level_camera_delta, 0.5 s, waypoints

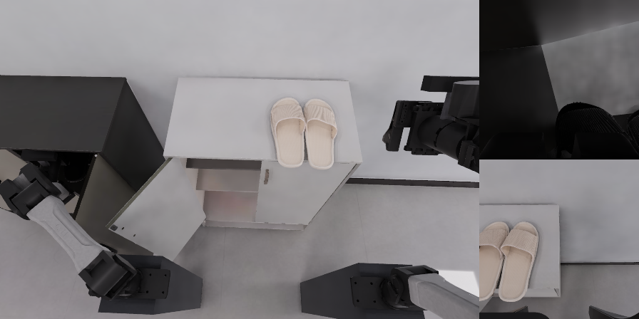R 354 525 318, 3 68 74, 100 0 -4, 73. L -682 881 526, -8 -6 99, 97 22 9, 3. Camera 736, -1 89 46, 100 1 0

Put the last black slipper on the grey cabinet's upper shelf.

R500500500500500500501 L509547549482507494497
